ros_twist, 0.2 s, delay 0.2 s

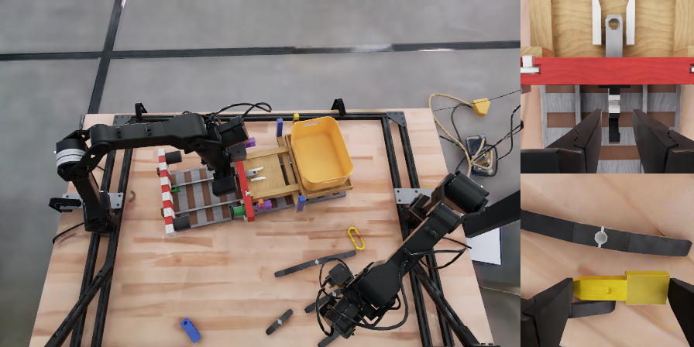R -227 -226 63, 1 0 -100, 61 -79 0, 64. L 107 87 133, 4 -24 -97, -98 -20 1, 20. Camera -315 -10 1017, 43 1 -90, -1 -100 -1

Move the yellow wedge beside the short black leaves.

right_twist: {linear: {x: 0.068, y: 0.258, z: -0.042}, angular: {x: 0.01, y: 0.02, z: -1.04}}
right_gripper: {position: 0.023}
left_twist: {linear: {x: 0.000, y: 0.000, z: 0.000}, angular: {x: 0.00, y: 0.00, z: 0.00}}
left_gripper: {position: 0.021}
